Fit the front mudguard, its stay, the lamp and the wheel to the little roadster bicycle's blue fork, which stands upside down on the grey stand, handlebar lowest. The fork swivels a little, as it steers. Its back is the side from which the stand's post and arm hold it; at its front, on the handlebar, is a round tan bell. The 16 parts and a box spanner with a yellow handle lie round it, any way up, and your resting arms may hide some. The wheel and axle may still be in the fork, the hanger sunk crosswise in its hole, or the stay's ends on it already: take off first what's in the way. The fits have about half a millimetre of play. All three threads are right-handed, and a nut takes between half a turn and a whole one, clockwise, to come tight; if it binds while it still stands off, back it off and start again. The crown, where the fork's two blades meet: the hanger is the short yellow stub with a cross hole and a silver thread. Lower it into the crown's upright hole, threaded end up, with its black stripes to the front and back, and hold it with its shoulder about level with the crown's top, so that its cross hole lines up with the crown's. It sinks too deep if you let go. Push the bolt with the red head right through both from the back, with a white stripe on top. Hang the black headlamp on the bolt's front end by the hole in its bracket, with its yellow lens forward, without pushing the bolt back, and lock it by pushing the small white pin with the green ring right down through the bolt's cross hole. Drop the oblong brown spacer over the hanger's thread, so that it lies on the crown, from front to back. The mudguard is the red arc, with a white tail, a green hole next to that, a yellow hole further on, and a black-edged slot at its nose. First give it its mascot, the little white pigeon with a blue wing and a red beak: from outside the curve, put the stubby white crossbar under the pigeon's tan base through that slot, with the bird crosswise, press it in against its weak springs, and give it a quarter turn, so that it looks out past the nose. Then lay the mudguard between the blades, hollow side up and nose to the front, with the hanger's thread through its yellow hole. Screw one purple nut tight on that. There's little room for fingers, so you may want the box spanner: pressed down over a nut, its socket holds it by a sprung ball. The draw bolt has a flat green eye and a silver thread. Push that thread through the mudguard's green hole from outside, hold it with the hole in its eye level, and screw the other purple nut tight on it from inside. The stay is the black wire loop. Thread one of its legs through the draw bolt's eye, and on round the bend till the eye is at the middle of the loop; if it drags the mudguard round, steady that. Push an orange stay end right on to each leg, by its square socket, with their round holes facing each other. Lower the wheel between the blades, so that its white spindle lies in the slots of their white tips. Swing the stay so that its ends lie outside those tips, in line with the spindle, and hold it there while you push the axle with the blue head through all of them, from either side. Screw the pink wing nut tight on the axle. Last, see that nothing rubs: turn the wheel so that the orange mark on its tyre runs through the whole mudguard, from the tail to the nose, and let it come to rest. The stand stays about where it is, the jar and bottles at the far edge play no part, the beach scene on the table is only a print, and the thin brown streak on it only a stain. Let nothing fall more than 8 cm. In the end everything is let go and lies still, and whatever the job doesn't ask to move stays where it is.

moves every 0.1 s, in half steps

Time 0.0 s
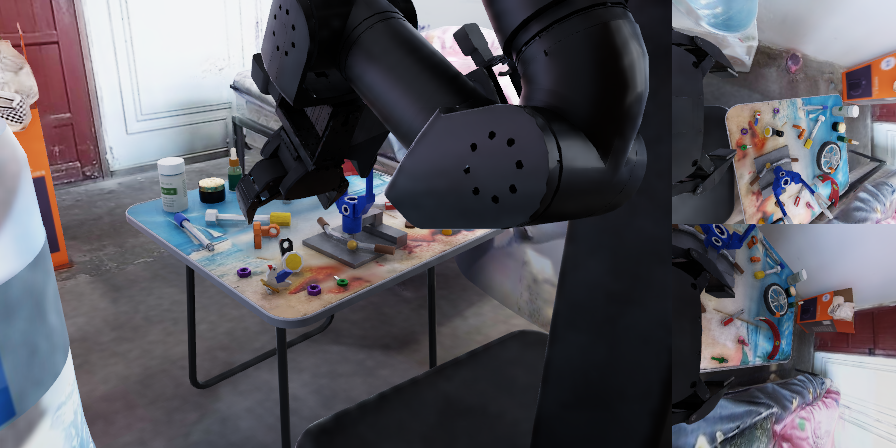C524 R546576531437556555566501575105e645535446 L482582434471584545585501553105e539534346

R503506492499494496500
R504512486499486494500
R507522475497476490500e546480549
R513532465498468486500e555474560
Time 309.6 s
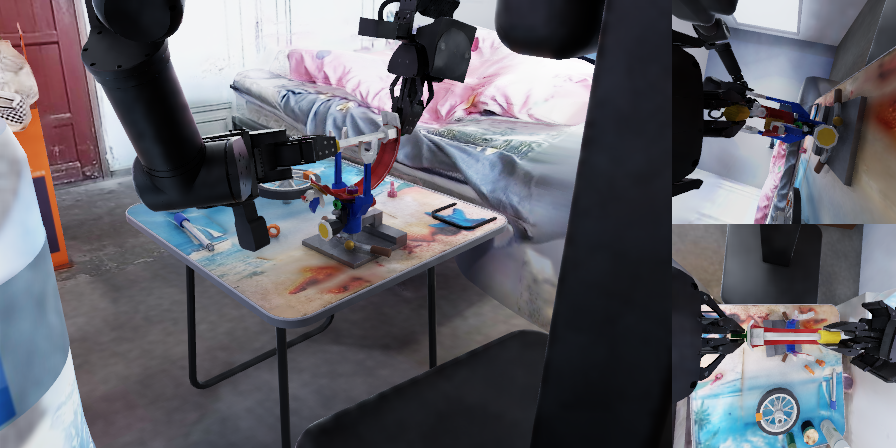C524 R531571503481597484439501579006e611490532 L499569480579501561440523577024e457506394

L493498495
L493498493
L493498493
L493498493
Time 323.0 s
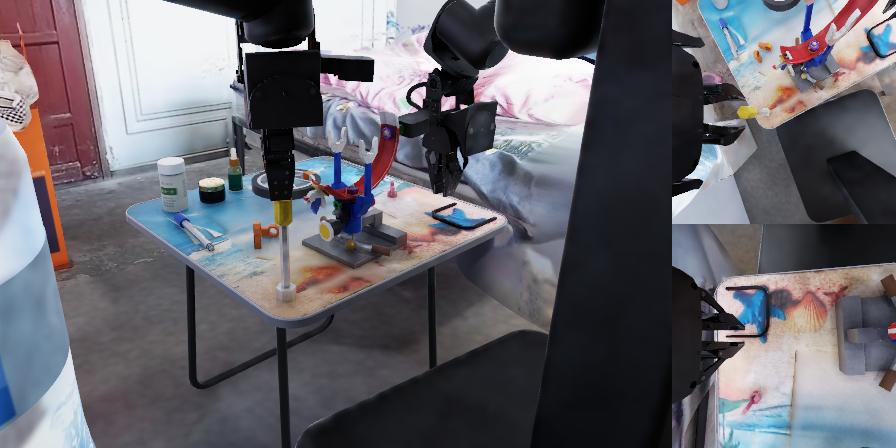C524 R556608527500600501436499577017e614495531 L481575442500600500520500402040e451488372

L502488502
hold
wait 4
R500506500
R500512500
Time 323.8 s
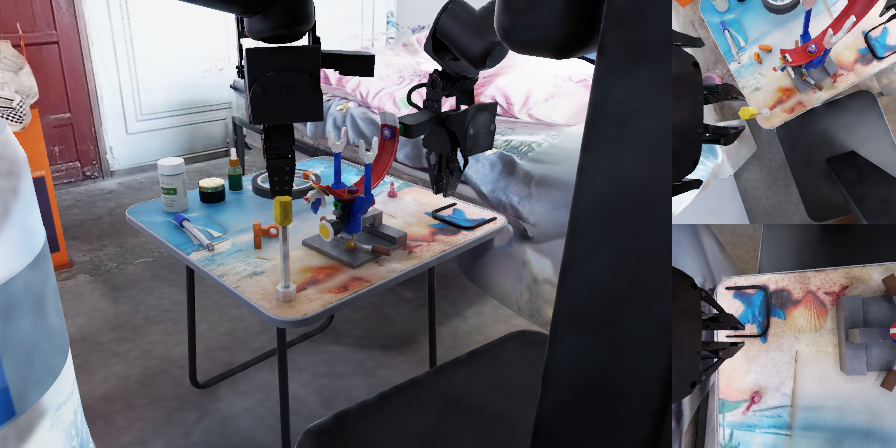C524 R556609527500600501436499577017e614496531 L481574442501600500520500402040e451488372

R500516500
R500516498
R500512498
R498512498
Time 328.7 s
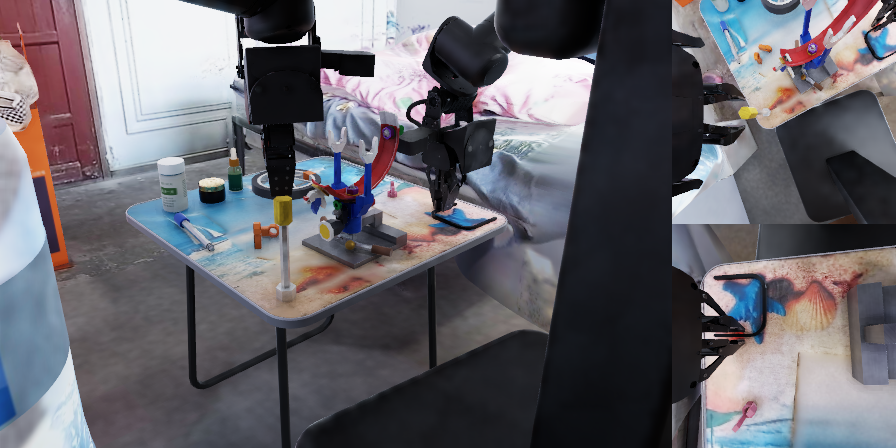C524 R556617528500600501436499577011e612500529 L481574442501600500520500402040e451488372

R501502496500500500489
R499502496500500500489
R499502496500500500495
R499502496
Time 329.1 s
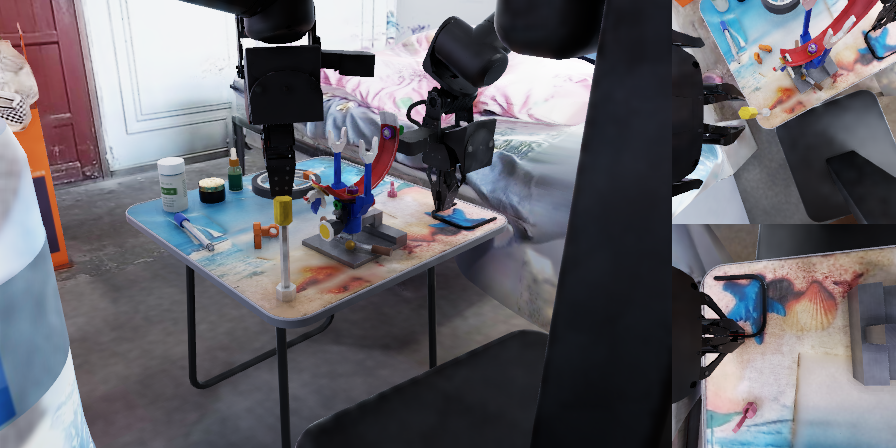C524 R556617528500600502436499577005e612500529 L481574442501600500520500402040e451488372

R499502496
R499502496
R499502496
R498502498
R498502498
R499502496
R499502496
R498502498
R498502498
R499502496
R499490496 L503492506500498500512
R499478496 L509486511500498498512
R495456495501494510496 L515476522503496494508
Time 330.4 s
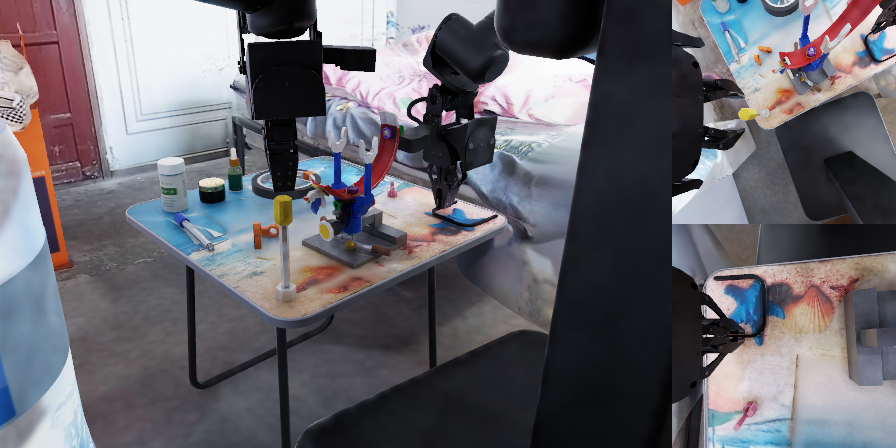C524 R556614527499600502436498576005e613498529 L482572443502600500522500402050e451488373

R489442492502488518496 L519470527505494495500
R488444484502482527496 L520466533505494495500
R485452480502478531496 L524466531505494493500
R491458477502478529496 L522468531505494493500
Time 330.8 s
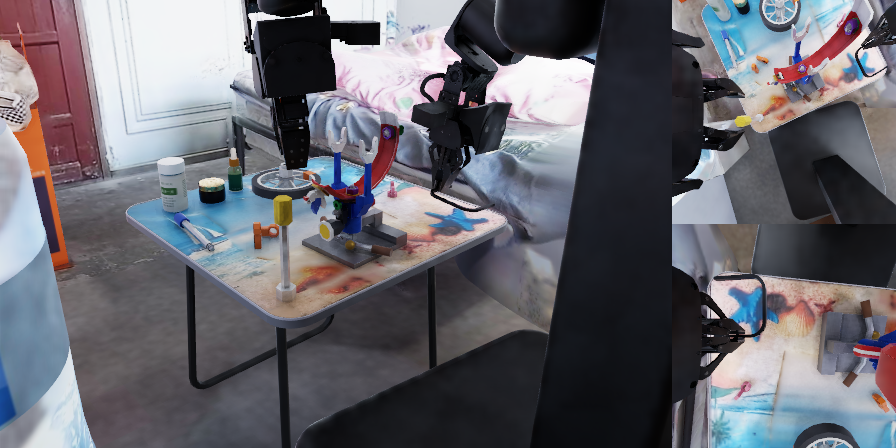C524 R553604524481598502428484567005e625492530 L486566449506600503527501404051e450488377

R491458479502478529496 L522470531505494493500
R491456477502478531496 L524472533505492493500
R491456479502478531496 L525472536505492493500
R494464481501482526496 L524480531505494493500
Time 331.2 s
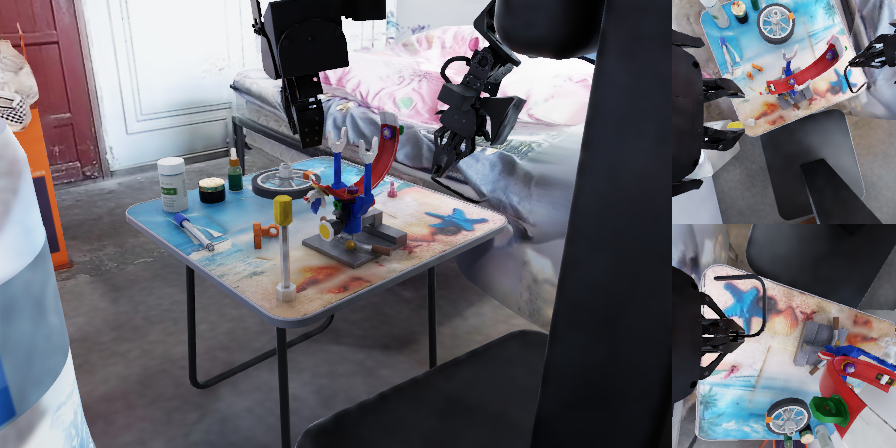C524 R550595519460592499423467555005e636487528 L491560456511599507532503405051e450489382

R494470485501486520496 L519486527503494494500
R496474487502488518496 L515490522503494494500e499500524
R495482491500490512496 L510494515e500498516
R497482494502490512496 L508494519502496498500
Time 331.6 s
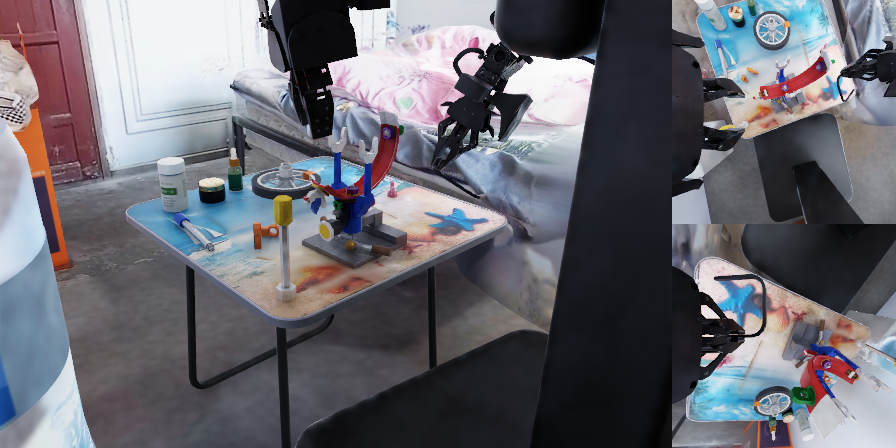C524 R549591517450586496423458548005e641485526 L494558459514599509535503407051e450490386

R493476491502488516496 L513496524503494496500
R496474487501488520496 L519496527503494494500
R497482494502492514496 L512498516503496494500
R499484494500492512496 L512500518503494494500
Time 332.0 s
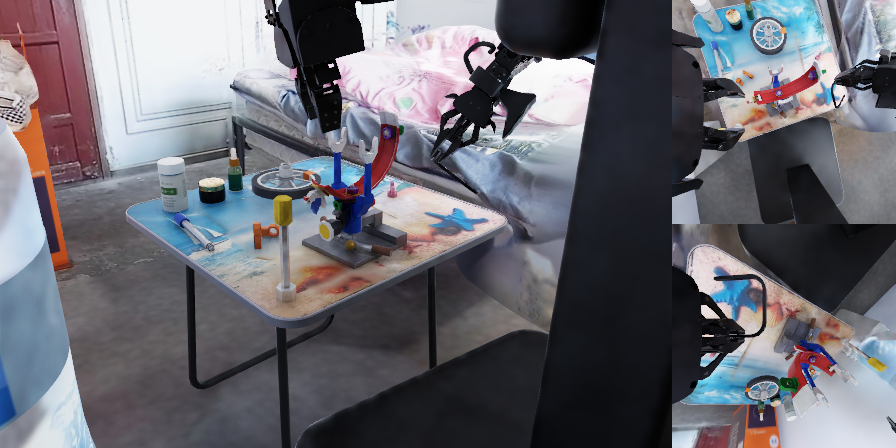C524 R548586514440580492425448542005e645484525 L497557463517598511539504408051e451492390

R493478489502488516496 L513502520503494494500
R495476489502486518496 L517500526503494494500
R499484494500492512496 L512500518501494496500
R499484496503492510496 L512500518501494496500
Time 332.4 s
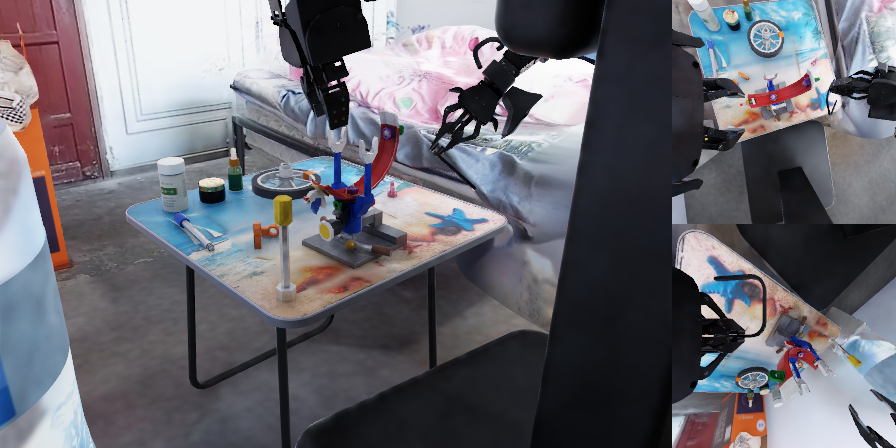C524 R547582512433573488428440535005e647483523 L499557467520597513543504410051e452495393

R493478491502488516496 L515502520503494494500
R493474489502486518496 L517502524503494494500e505506521
R499484496502492512496 L512502518503496496500e502500516
R497482494502492512496 L509498519503496496500
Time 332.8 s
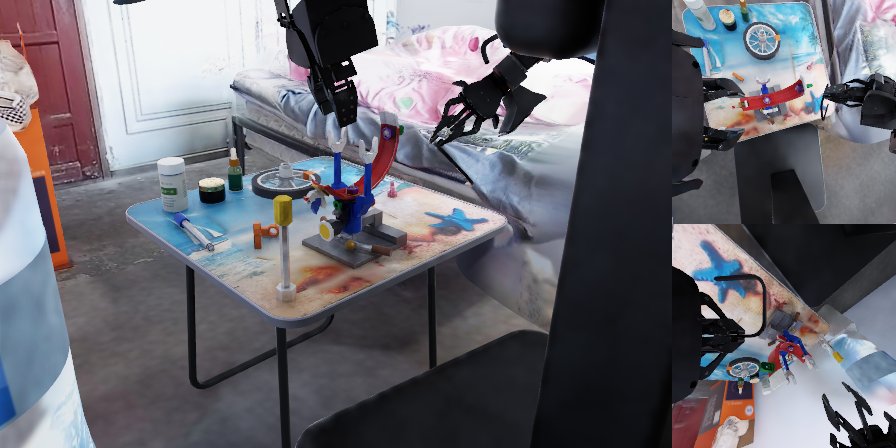C524 R546578510427566484432433530005e649482523 L502557471522596515545504411051e453496396

R493478489502488516496 L513498522503494494500
R493476489502486518496 L517500526503494494500
R497484496502492512496 L512500518501496496500
R497482496502492512496e507506495 L512502516501494496500
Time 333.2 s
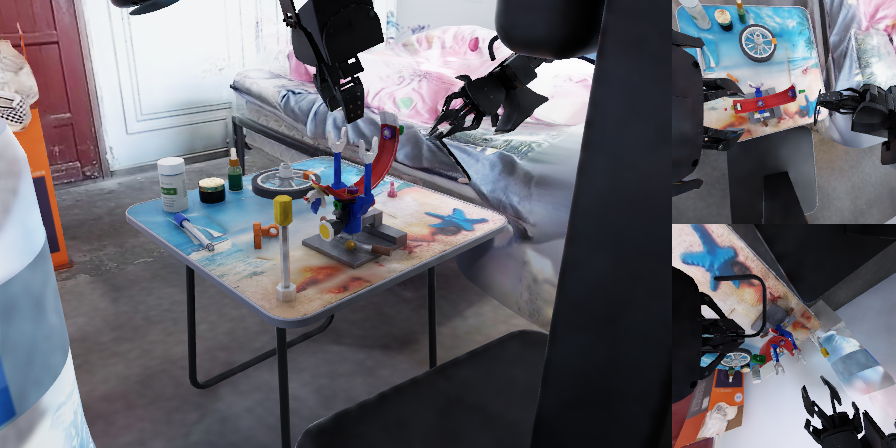C524 R544574508422558479438425524005e649482522 L505557475525595518548504412051e454499399

R495476491502488516496 L515502520503494494500
R493476489502486518496 L519502525503494492500
R497484494500492512496 L512502518503496494500
R495482493500492512496 L512504518503494496500e504502515
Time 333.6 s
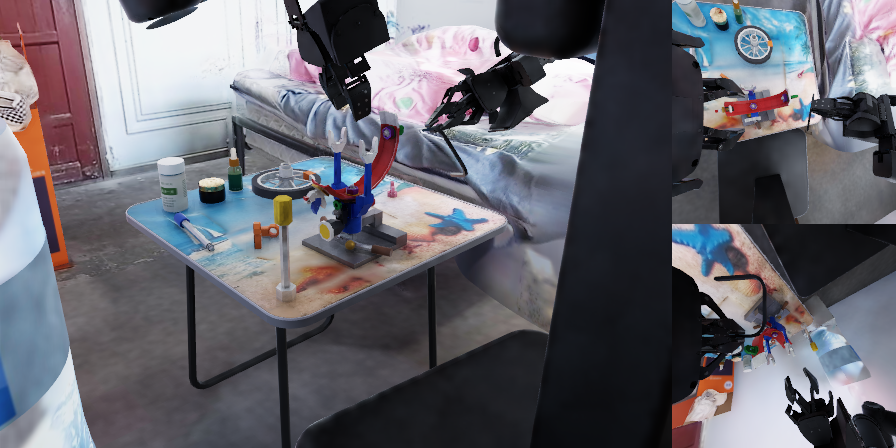C524 R543569505417549472446418518005e649483522 L508557479528594521552503415051e456502402

R493478489502488516496 L515508520501494496500e506504517
R494476487502486518496 L515506524503494494500
R495482493502490512496 L510506517503496496500
R493482493502490512496 L510508515501496496500
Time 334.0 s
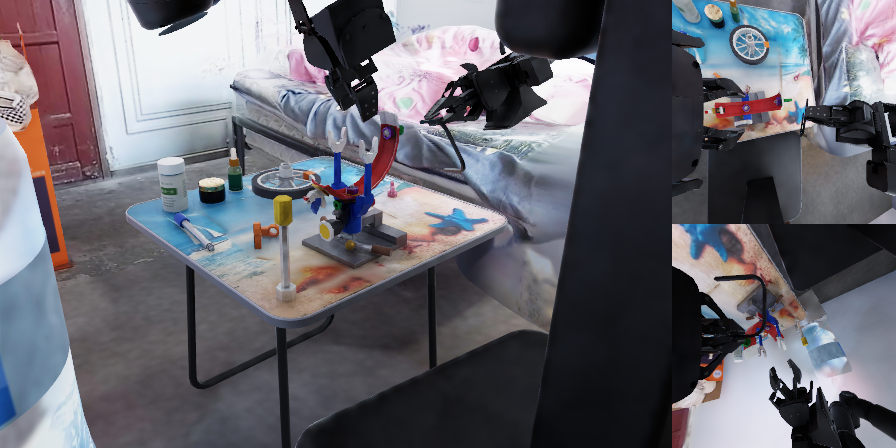C524 R543566503415541466452413514005e649483522 L510558483530593523555503416051e458504404

R491474491502488518496 L513512520501494494500
R491472489501486520496 L515514522503494494500
R493482493502490512496 L512512514501496496500e505504509
R493482493502490512496 L510512515501496496500e503502508
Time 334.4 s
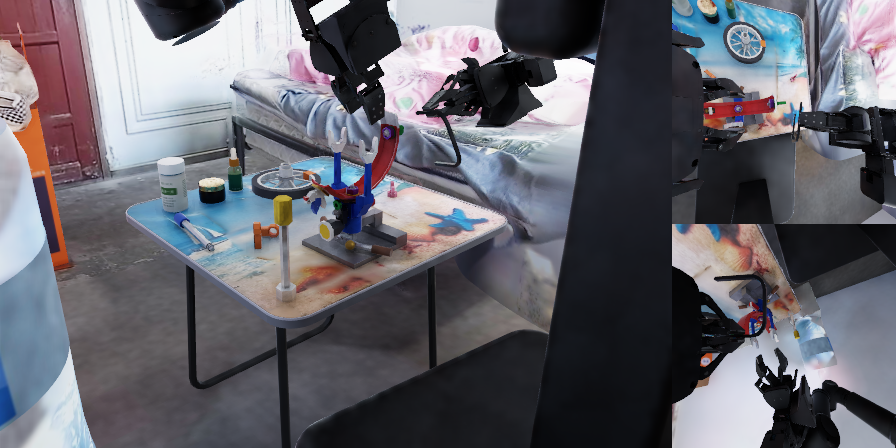C524 R541561500414531459463408509005e647484524 L513560487532591525558502418051e460507406

R491474489502488518496 L509514519503494496500
R491474489504486519496 L513518520503494494500
R493482493502490512496 L513514512
R493482495502492512496 L508514513501496496500
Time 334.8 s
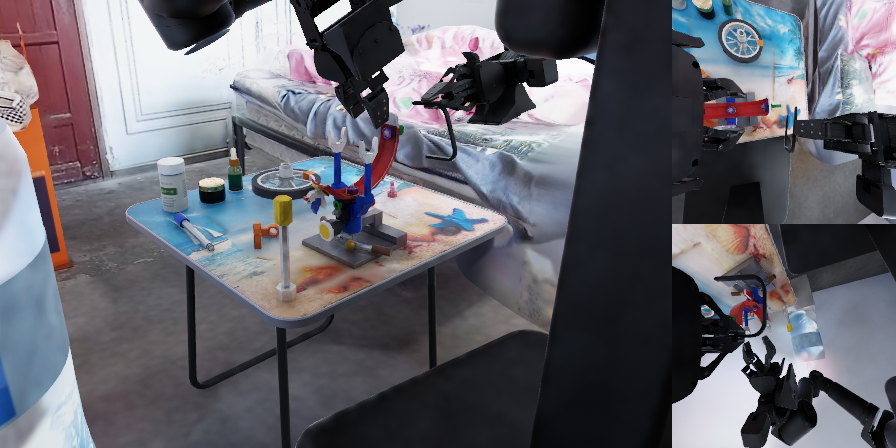C524 R540556498415522453473404505005e645485525 L515562490534590527560502420051e462509407

R493480493502490514496 L510514515
R493478491502490514496 L510516513503496496500e503502506
R493480493502490512496 L508516513e501500506
R495486493501492510496 L503514508500498498500
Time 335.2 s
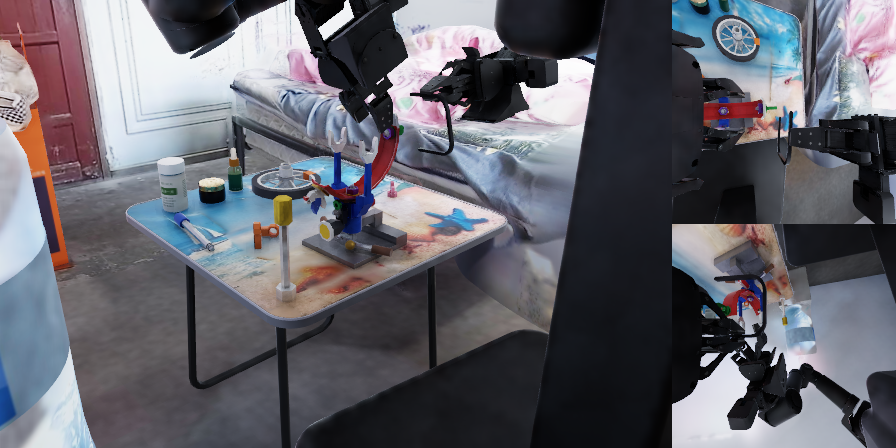C524 R539553496416514447481402503005e643485525 L517565492535589529562502421051e463510408

R495486495501494508496 L505510511500496498500
R497488496501494508496 L507512509
R495486495501494510496 L507510509
R495488495501494508496 L505510507500498498500
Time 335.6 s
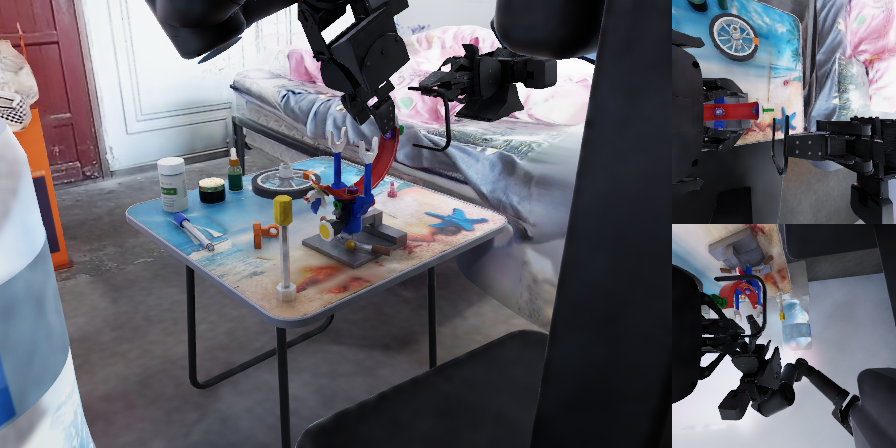C524 R539550495418509444487401502005e641485526 L518566494536588530563501422051e464511409

R497490496501494506496 L505510507
R497490496501494506496 L505510507500498498500e499496504
R496490497501496506496 L505508507e497494504
R496490497501496506496 L501508504500498498500
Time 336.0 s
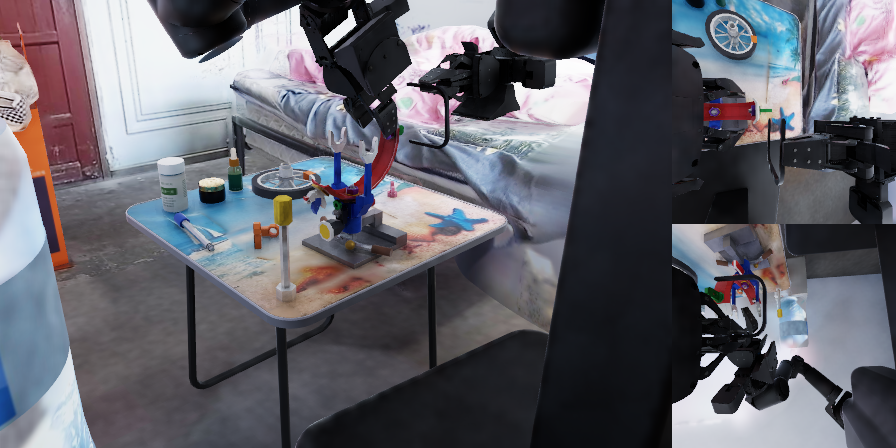C524 R538549494419506441491400501005e640486527 L519568495536588531564501423051e464511410

R496490497501496506496 L503508506
R496494499 L504506503
R498494500501498504496 L504506503
R498492498501496504496 L503506504
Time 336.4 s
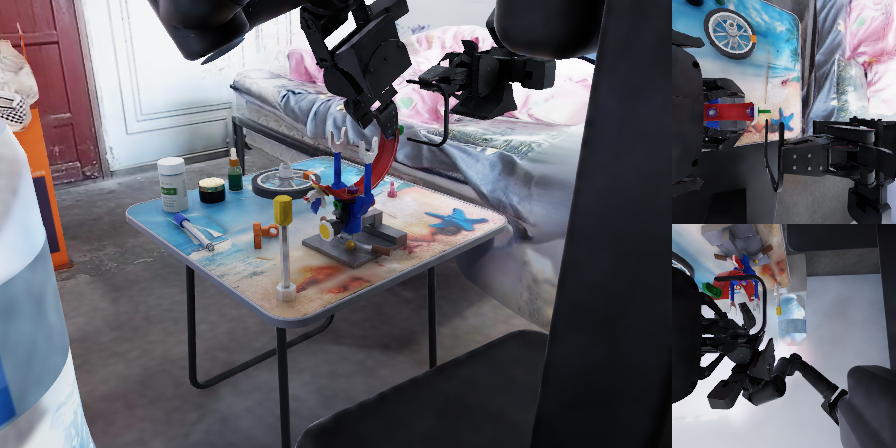C524 R538548494420504440494400501005e640486527 L520568496537588531564500423051e465512410

R496492497501496506496 L505508505500498498500
R496490497501496506496 L505508505
R496492497501496504496 L503508504e498496502
R496492497501496506496 L503508506502498498500e497494504
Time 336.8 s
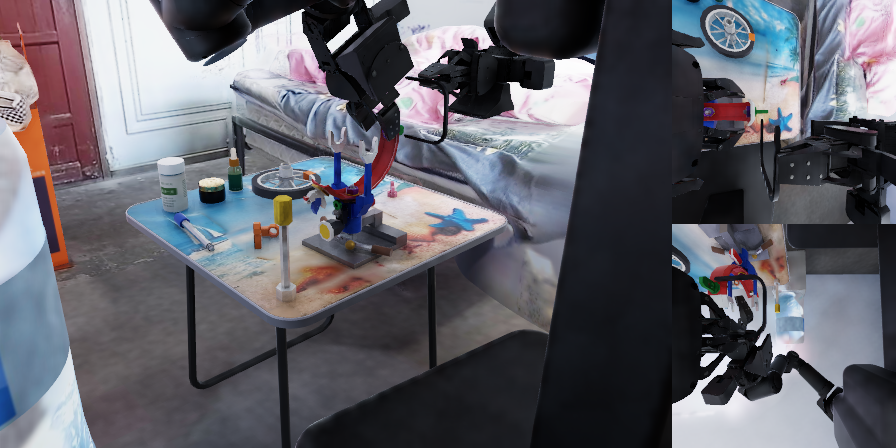C524 R538546493422502438498400500005e639486527 L521569497538587532565500424051e465512411

R496492497501496506496 L501508506
R496494499 L500508502
R498496500 L502504502
hold
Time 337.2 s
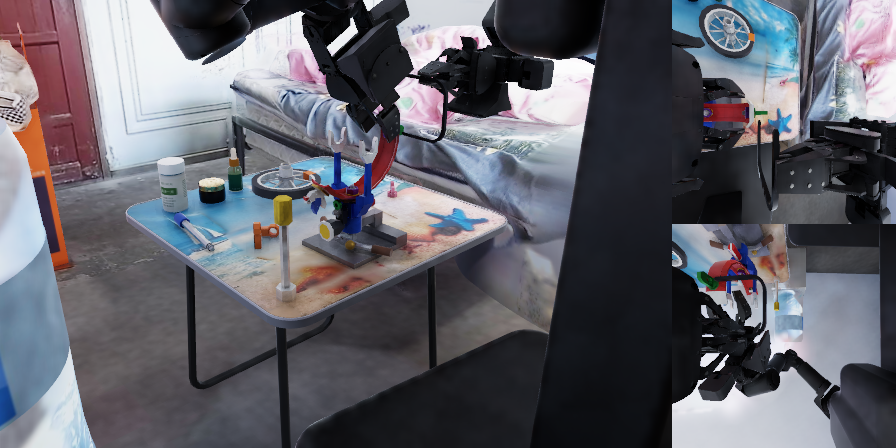C524 R537545493423500437500400500005e638486527 L521570498538587533565500424051e465512411

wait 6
L504506503
L506512503
L506516503
L506514503
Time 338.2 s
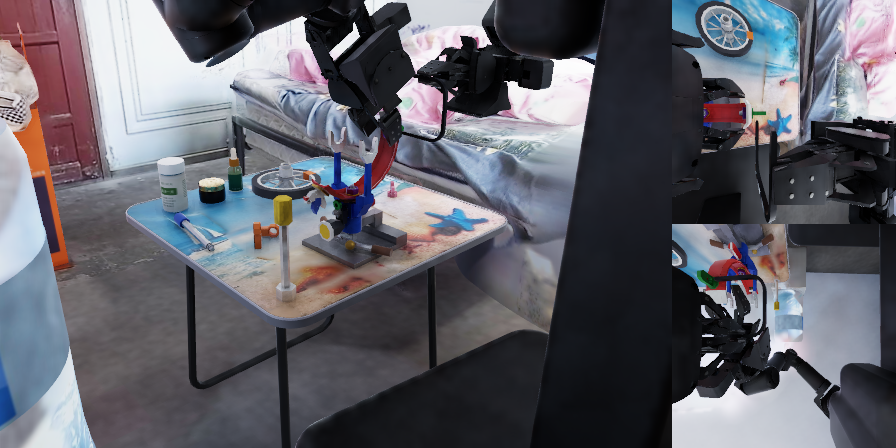C524 R537545493423500437500400500005e638486527 L522572499537587533565500424051e466513412

L506512503498498500500
L504510501
L504510501
L504510503
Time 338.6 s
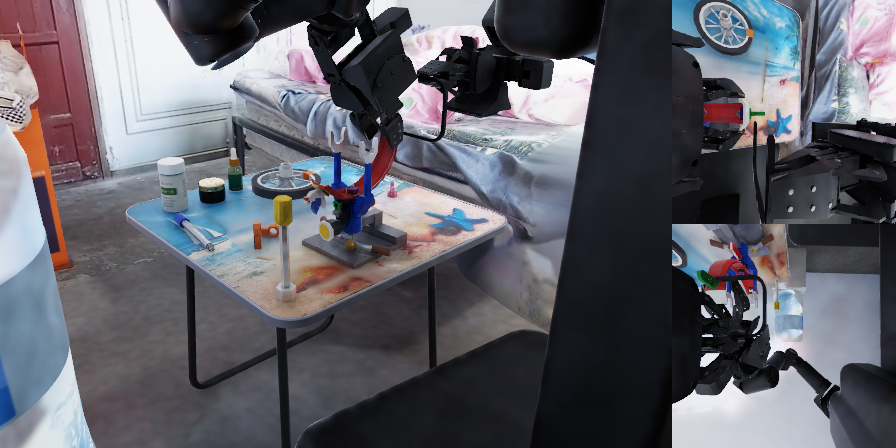C524 R537545493423500437500400500005e638486527 L522574499537587533566500425051e467513412

L504510501
L502508500
L504508501
L504508503
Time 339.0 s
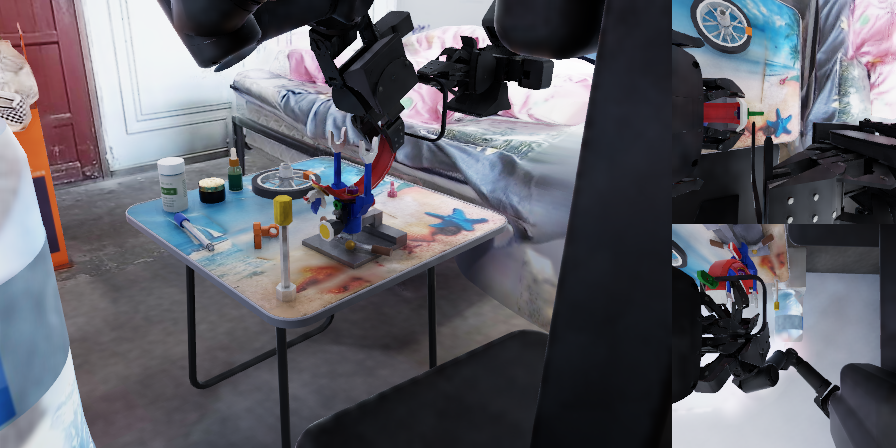C524 R537545493423500437500400500005e638486527 L523575500537587533566500425051e467514413

L504508501e499494506
L504508501e497494506
L500504500
L500504502
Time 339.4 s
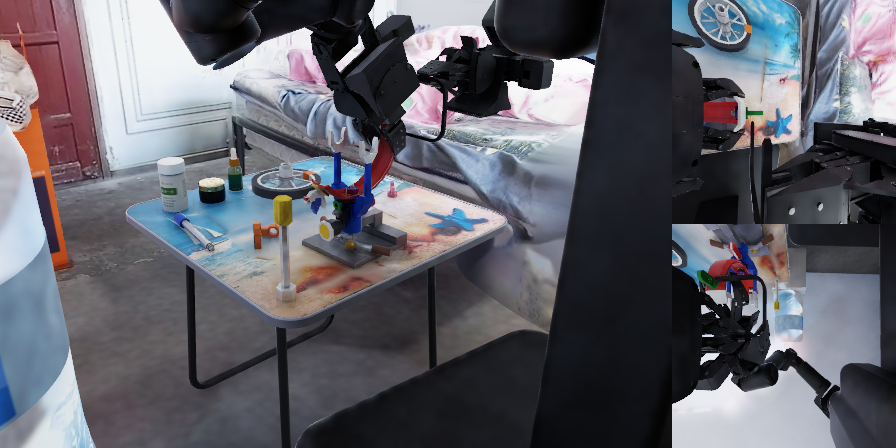C524 R537545493423500437500400500005e638486527 L524577500537587533566500425051e467514413

L504506503
L504506503
L504506503
L502506500
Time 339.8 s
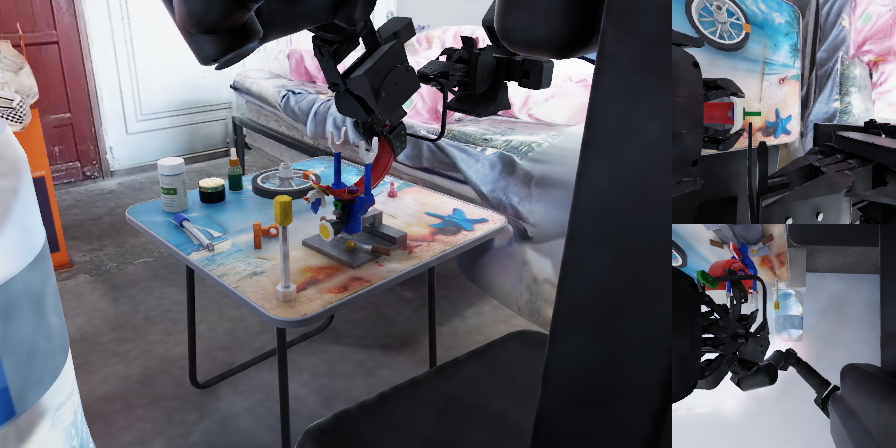C524 R537545493423500437500400500005e638486527 L524578501537587533566500425051e468514414

hold
L500502498500500500460
L500500500500500500460
L500500498500500500460
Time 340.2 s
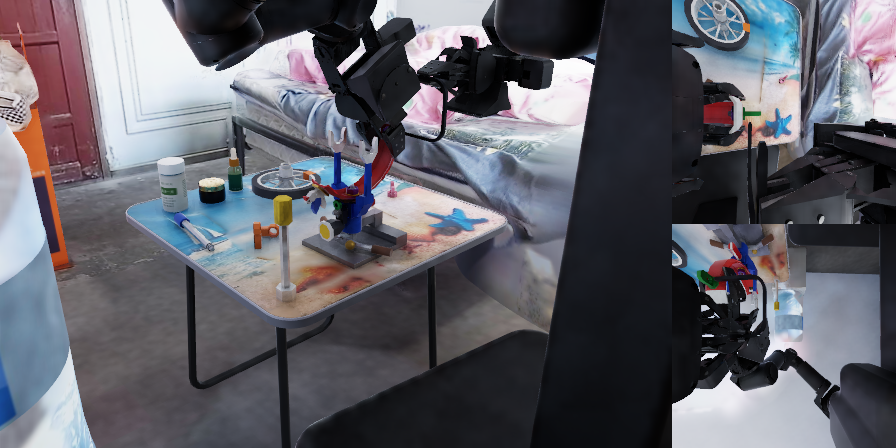C524 R537545493423500437500400500005e638486527 L524578501537587533566500425041e468514414

L500500498500500500460
L500500498500500500460
hold
hold
hold
hold
hold
L500500500
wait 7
L500500502
hold
hold
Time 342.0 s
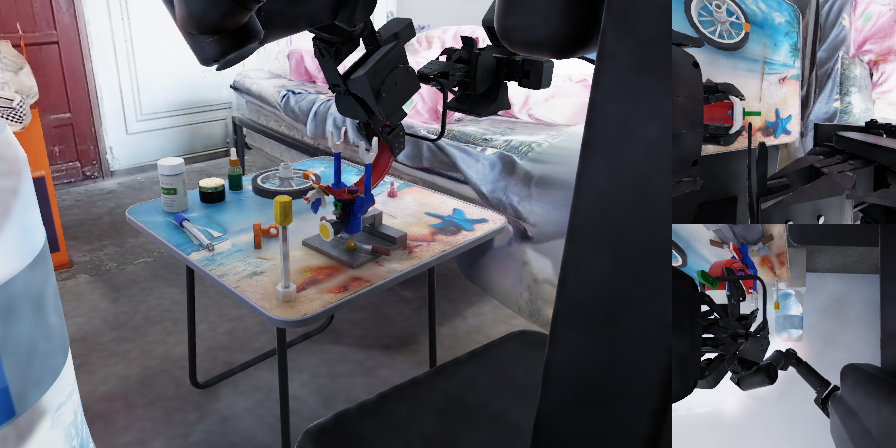C524 R537545493423500437500400500005e638486527 L524578501537587533566500425041e468514414

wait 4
R497500504
R495500505
R493500507
R493498505498500502496
R495498505
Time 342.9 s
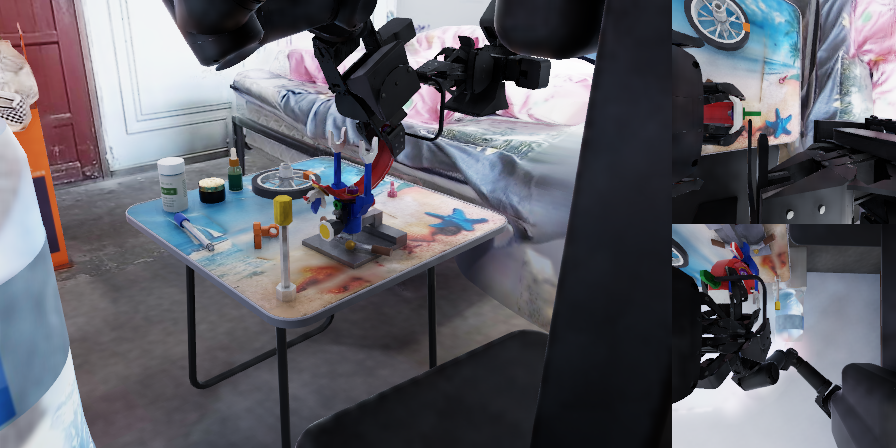C524 R537545494423500437500400500005e637486528 L524578501537587533566500425041e468514414

R496500503
R497500504
R496500503
R496500503
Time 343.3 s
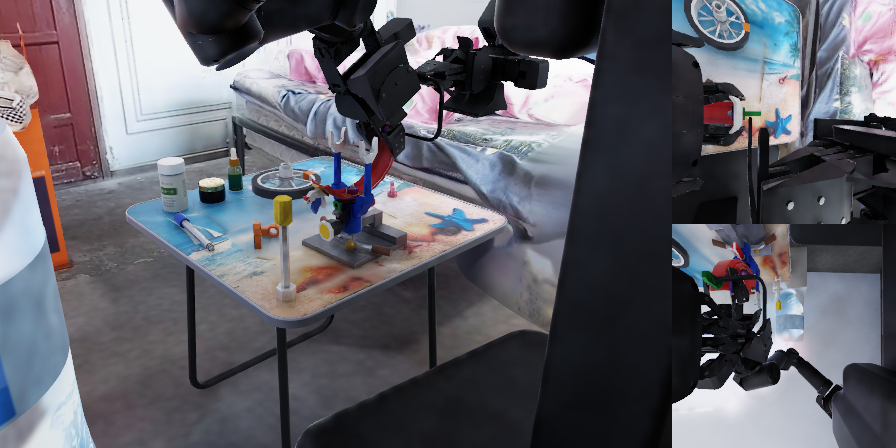C524 R536545494423500437500400500005e637487528 L524578501537587533566500425041e468514414

R496498503
R498498502
R498498502
hold
R498498502
R498498502
R498500502
hold
R496502499
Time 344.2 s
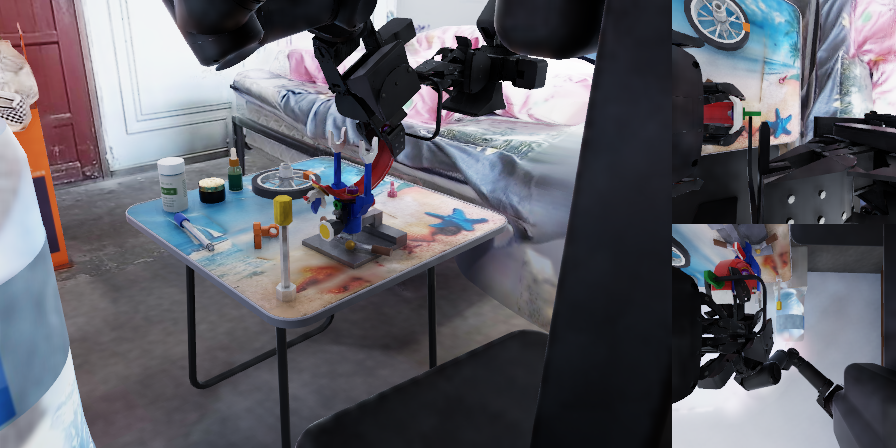C524 R536545495423500437500400500005e636487528 L524578501537587533566500425041e468514414

R496500499
R496498499
hold
R498498502
hold
R500500502
R497500504
R497500504
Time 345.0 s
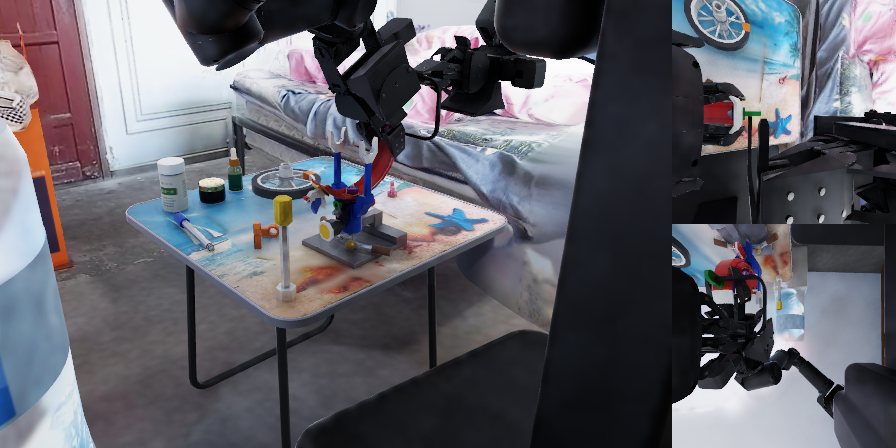C524 R535545495423500437500400500005e636487528 L524578501537587533566500425041e468514414

R496498503
R496498503
R493498505
R495500505
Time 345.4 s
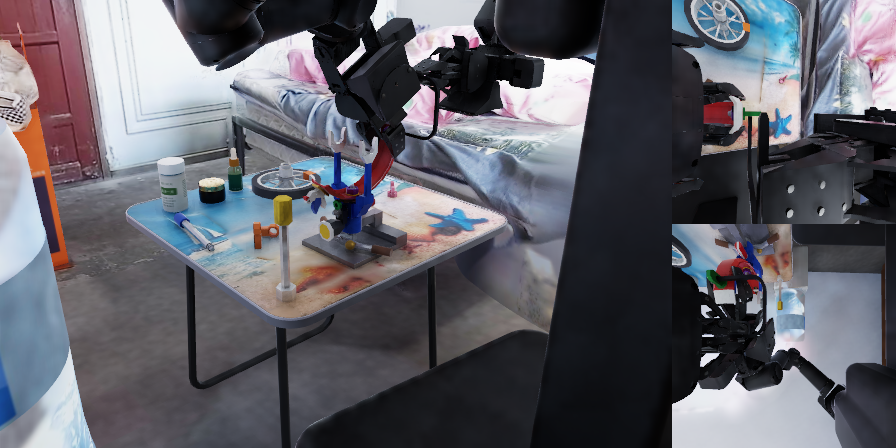C524 R535545496423500437500400500005e635487529 L524578501537587533566500425041e468514414

R496500503
R496500503
R496498501
hold
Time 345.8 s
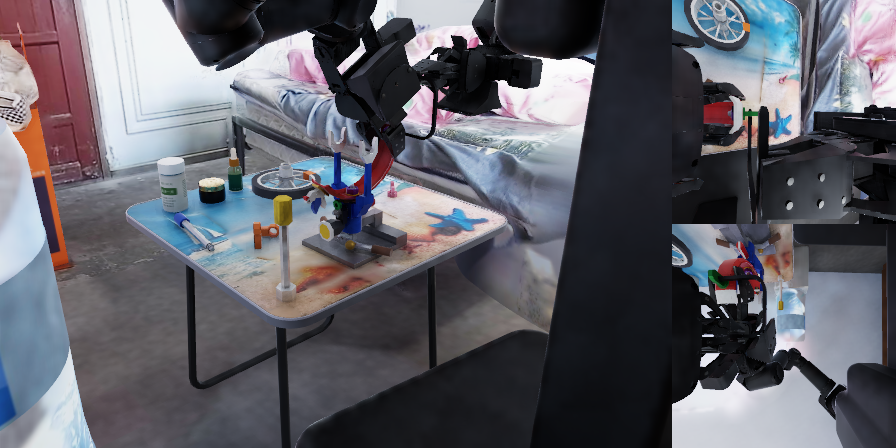C524 R534545497423500437500400500005e635487529 L524578501537587533566500425041e468514414

hold
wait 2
R493500507
R488500513
R483500520
